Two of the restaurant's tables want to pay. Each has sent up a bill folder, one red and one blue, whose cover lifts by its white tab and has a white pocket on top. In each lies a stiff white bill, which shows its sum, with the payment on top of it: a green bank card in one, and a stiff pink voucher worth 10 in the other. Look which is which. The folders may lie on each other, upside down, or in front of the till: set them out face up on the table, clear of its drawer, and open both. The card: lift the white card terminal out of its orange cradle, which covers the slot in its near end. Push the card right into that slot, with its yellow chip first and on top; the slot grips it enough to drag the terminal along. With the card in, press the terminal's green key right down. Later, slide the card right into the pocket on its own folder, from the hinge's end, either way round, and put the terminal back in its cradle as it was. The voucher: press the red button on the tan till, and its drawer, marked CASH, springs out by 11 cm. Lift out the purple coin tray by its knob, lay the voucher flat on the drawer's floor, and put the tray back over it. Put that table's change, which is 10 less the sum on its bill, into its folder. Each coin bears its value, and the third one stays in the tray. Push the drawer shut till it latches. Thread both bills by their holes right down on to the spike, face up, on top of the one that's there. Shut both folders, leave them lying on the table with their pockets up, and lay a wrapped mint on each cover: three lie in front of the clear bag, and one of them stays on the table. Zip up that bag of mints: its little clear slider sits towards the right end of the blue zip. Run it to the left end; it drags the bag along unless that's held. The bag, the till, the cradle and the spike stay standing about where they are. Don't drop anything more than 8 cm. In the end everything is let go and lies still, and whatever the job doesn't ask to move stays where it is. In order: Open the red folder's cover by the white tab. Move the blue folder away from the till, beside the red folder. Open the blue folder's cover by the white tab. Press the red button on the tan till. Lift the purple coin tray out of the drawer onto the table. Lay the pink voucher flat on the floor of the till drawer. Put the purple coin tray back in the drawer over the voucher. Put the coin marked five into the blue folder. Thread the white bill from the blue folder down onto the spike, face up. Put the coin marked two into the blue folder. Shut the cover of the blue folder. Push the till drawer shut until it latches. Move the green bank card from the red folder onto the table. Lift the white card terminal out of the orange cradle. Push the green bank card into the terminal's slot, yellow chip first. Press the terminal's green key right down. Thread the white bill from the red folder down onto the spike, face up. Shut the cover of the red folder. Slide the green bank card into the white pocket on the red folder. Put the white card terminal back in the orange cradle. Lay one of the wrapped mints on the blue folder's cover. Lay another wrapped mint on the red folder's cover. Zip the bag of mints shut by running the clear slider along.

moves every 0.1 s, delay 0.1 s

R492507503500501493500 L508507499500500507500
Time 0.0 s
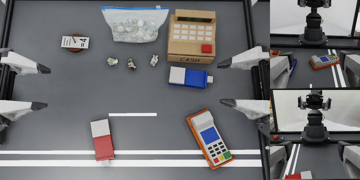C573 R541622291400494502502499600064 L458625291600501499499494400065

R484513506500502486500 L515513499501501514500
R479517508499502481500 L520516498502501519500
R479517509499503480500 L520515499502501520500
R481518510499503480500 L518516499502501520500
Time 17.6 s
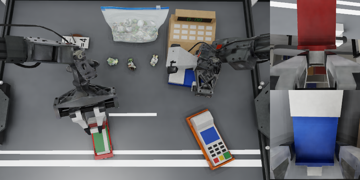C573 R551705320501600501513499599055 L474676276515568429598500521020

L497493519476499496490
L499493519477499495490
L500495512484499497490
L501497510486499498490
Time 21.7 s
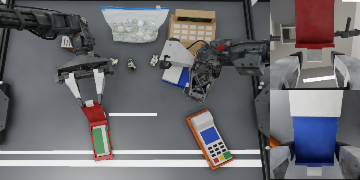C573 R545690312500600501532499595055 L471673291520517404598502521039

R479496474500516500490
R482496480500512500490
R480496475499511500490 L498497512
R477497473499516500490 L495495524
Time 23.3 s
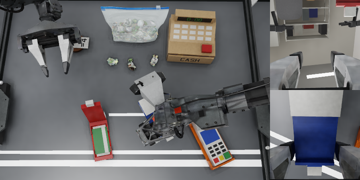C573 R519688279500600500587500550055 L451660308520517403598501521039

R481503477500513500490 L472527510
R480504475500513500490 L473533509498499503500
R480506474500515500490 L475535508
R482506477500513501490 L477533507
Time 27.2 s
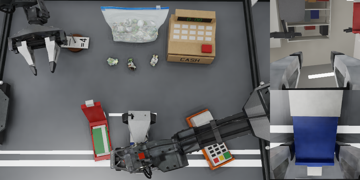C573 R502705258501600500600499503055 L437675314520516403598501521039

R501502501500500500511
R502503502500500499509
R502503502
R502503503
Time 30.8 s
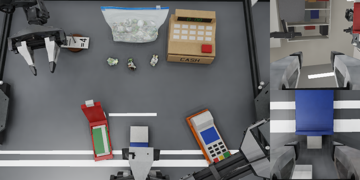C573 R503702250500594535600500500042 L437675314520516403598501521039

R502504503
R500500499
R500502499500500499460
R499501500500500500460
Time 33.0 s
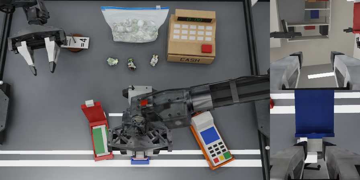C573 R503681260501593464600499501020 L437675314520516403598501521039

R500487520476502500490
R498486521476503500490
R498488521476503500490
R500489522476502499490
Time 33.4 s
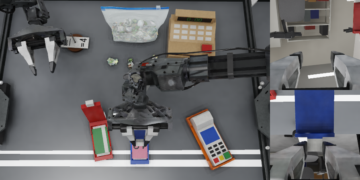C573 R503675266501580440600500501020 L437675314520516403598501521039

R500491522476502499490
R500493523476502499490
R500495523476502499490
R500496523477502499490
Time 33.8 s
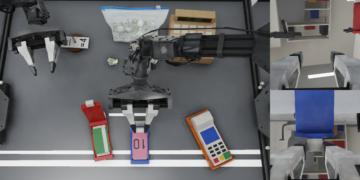C573 R503672274501561421600500501020 L437675314520516403598501521039

R500498515484501499490
R500500514486501499490
R500501513487501499490
R500501513486502500490
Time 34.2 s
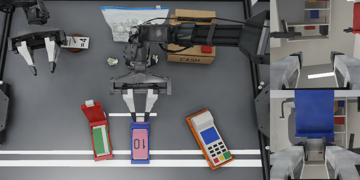C573 R503670281501542409600500501020 L437675314520516403598501521039

R500502510489501499490
R500502508490501499490
R499502508490501499490
R500502508489501500490
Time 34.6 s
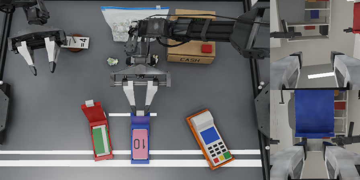C573 R503670285500531405600500500020 L437675314520516403598501521039

R500502508489500500490
R500502506490500500490
R500502503493500499490
R499502500496501499490
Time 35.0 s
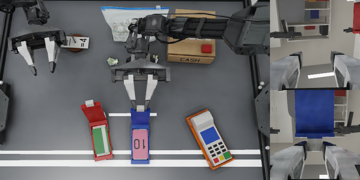C573 R503670288500521402600501501020 L437675314520516403598501521039

R500502498
R499502498
R499501498
R499501498
R499501498
R500502499
R500502499
R500502499
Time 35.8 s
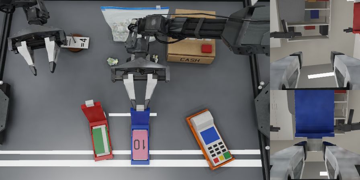C573 R503670289500520402600500500020 L437675314520516403598501521039

hold
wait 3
R501501499499500500520
R501501499499500500520
R501501499500500500517
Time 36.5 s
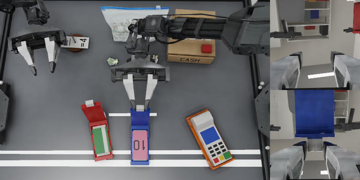C573 R503671288500519402600500500029 L437675314520516403598501521039

hold
R500498500
R500497500
R500497500
R500494514500499502500
R501490529501499504500
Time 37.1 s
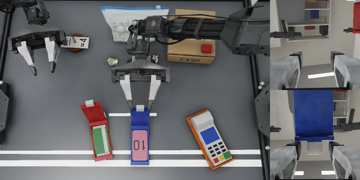C573 R503671288500519402600499500039 L437675314520516403598501521039

R500491527501499504500
R500483523504499510500
R501477514507496516500
R506481511507491520500
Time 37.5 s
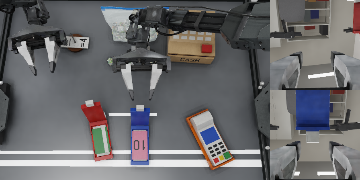C573 R504669295501521402600504502039 L437675314520516403598501521039

R509486513507487521500
R512491514506485519500
R513491516506485518500
R514493517505485518461
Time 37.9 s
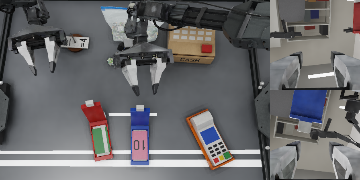C573 R508667298512528405595525519039 L437675314520516403598501521039

R515494518505485518461
R514490517506485518475
R514486518506485518494
R514486517506484519500
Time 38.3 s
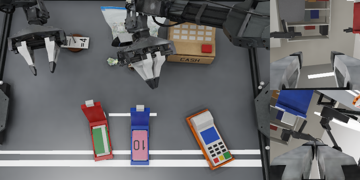C573 R513667302522535409585539536000 L437675314520516403598501521039

R515486518506484520500
R516489518506484519500
R516490519506484519500
R517491518506484518500
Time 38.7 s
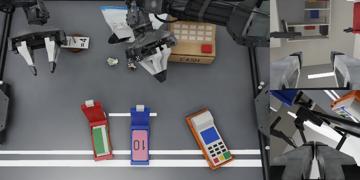C573 R519666307534545417564554555000 L437675314520516403598501521039

R517492517506484517500
R517493516506484516500
R518494517505484516500
R517494516505484516500
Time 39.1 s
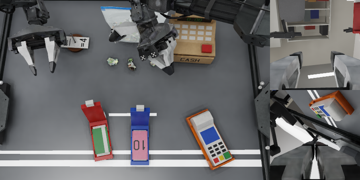C573 R524665311539555426543560568000 L437675314520516403598501521039

R517494517505484516500
R517495517505484517500
R517495517505484516500
R517495518506485516500
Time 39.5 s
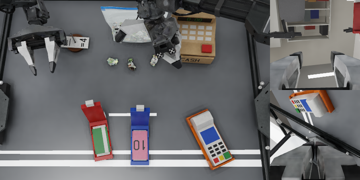C573 R531666317543566439513563577000 L437675314520516403598501521039

R517496518506485516500
R517496517505484517500
R517497517505484517500
R517496517505484516500
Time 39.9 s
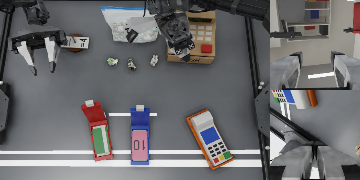C573 R537666322541577451485559580000 L437675314520516403598501521039

R517496517505485516500
R516497517506485516500
R517497518506484516500
R516498517505484516500
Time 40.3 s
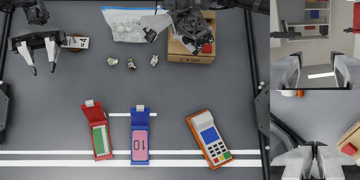C573 R542666327534586462459550576000 L437675314520516403598501521039

R516499517505484515500
R516499517505484515500
R516500516505484515500
R515501516505484515500
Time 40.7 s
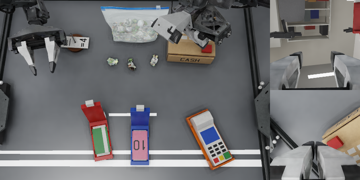C573 R547666331525593472436538567000 L437675314521516403598501521039

R515501516505484514500
R514502515505484514500
R513503515505483513500
R512504514506483512500
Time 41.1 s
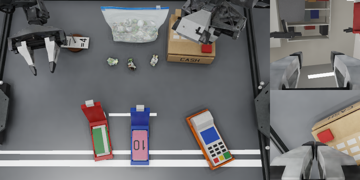C573 R552667336514597480417522552000 L437675314521516403598501521039

R512505513506483511500
R510507511506482510500
R509510510507481509500
R505514507508480506500
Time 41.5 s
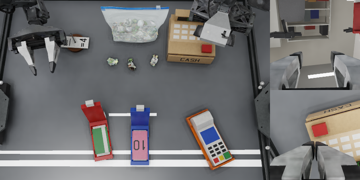C573 R555669339505599487407509535000 L437675314521516403598501521039

R502518504508480503500
R500514502505487501500
R499512500503492501500
R499512502503495500500
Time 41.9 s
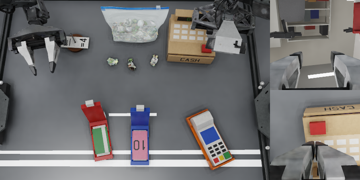C573 R557675340501600496401502513000 L437675314520516403598501521039

R499513502502496500500
R499513502502496500500
R500513501501496499500
R499512502501497499500
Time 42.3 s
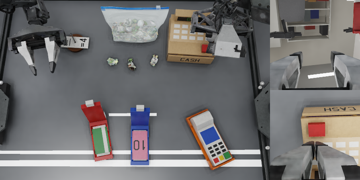C573 R557678341500600499400500510000 L437675314521516403598501521039

R499512501501497499500
R499511501501496500500
R500507501
R500505501
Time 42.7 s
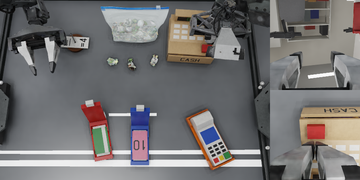C573 R556680341500600500400500507000 L437675314521516403598501521039

R500504500
R500503500
R500503501
R499502501
R501503501
R500503501
R500503501
R500503501
R500503500
R500503501
R500503500
R498516500500500499500
R497528501500501498500
R498531501
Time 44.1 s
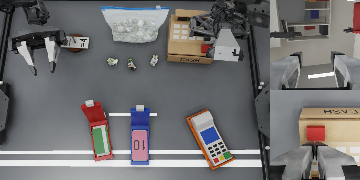C573 R556682341500600500400500506000 L437675314521516403598501521039

R499527500
R500516501
R501509500
R498492502500500501500
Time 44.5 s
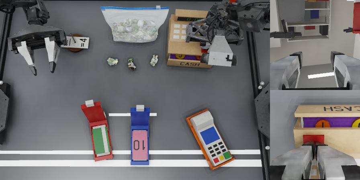C573 R555690341500600500400500507000 L437675314521516403598501521039

R497480504501500502500
R497474504
R499474503501500500500
R499482503
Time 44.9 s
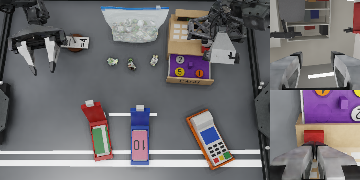C573 R556685341500600500400500507000 L437675314521516403598501521039

R497490504
R497495504
R497496503
R496496504
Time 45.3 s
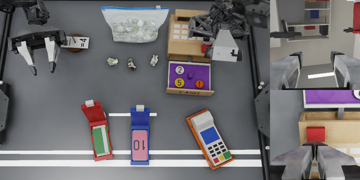C573 R556682341501600500400501507000 L437675314521516403598501521039

R496496504
R496497503
R497497504
R497497504
R497497504
R497497504
R497498503
R497497504
R497497503
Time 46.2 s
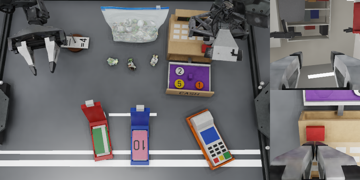C573 R556682341501600500400501507000 L437675314521516403598501521039

R497498503
R491499489501500501534
R483500476500500501534
R478501465500498500524
R478503463500498500506
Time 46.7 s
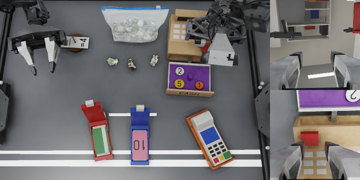C573 R552682337500600501400500508030 L437675314521516403598501521039

R480504466
R483504472
R486504478
R491504486
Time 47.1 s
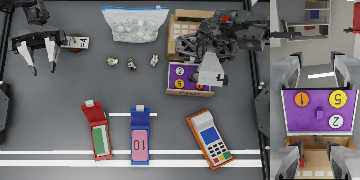C573 R546682327499600501400499507033 L437675314520516403598501521039

R495508491
R496511495
R497513495499501499500
R499513494
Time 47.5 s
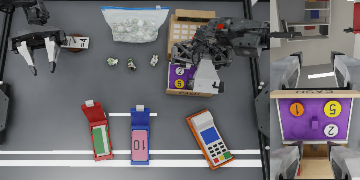C573 R543684323499600501400499507033 L437675314520516403598501521039

R500513494
R500512495
R500512495
R500511496
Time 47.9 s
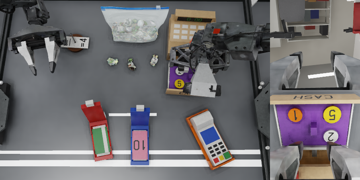C573 R543686321499600501400499507033 L437675314520516403598501521039

R501508496
R501506497
R501504498
R501504499
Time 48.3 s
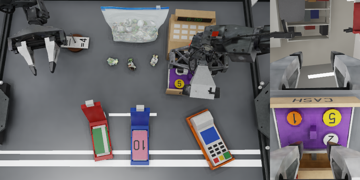C573 R542688321499600501400499507033 L437675314520516403598501521039

R502504498
R502505498
R502504498
R502504499
R501504498
R501504498
R501504498
R501504499
R502504499
R501504498
R502504499
R501503499
R502504499
R503516500
R505527501498501498500
R505530500498500498500
R504527499
R503518499
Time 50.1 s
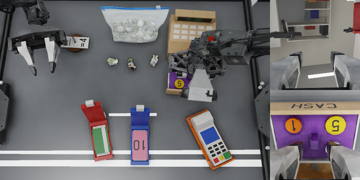C573 R543694320500600500400500507033 L437675314520516403598501521039

R503511500
R502504501500500500500
R501501501
R500500501500500500467
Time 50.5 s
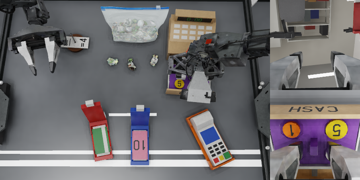C573 R543698320500600500400500507033 L437675314520516403598501521039

R501500501500500500467
R500500501500500501480
R500500502500500501491
R501500501500500500491
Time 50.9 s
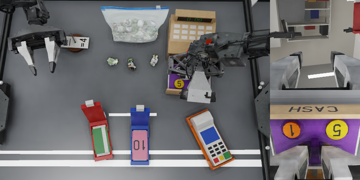C573 R543698320500600500400500507010 L437675314520516403598501521039

R501500501500500500490
R499493502
R498485502500500501490
R497473505
R497464507501501503490
R489459505
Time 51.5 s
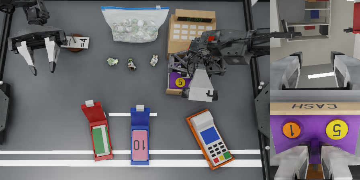C573 R543694320500600500400500506010 L437675314520516403598501521039

R482457500500500502490
R469471496
R461485492500499500490
R456496490
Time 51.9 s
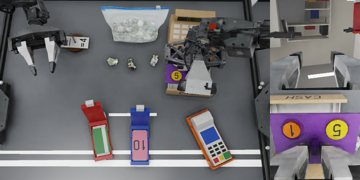C573 R538681321499600500400499507010 L437675314520516403598501521039

R456498489
R455498490
R456498491
R469497495
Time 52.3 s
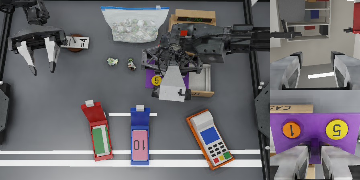C573 R522681317500600500400500507010 L437675314520516403598501521039

R470498495
R463497494
R457497491
R470497493
